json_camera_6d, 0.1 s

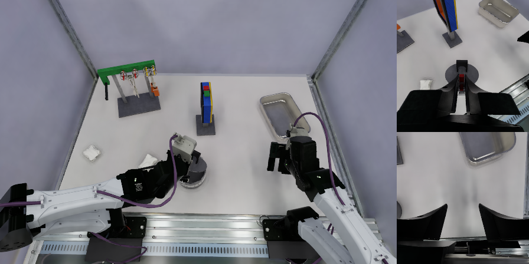R 308 107 810, 6 -24 97, 100 6 -4, 84. L -33 97 752, 45 -44 78, 87 42 -26, 12. Camera 854, -1 -52 -85
{"right": {"position": [0.308, 0.107, 0.810], "rotation": [0.050, -0.970, -0.240, 0.997, 0.062, -0.044], "gripper": 0.084}, "left": {"position": [-0.033, 0.097, 0.752], "rotation": [0.216, -0.793, -0.570, 0.869, 0.422, -0.258], "gripper": 0.012}}

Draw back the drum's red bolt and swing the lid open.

{"right": {"position": [0.308, 0.107, 0.810], "rotation": [0.050, -0.969, -0.240, 0.997, 0.062, -0.044], "gripper": 0.084}, "left": {"position": [-0.051, 0.120, 0.758], "rotation": [0.403, -0.886, -0.231, 0.852, 0.455, -0.258], "gripper": 0.000}}
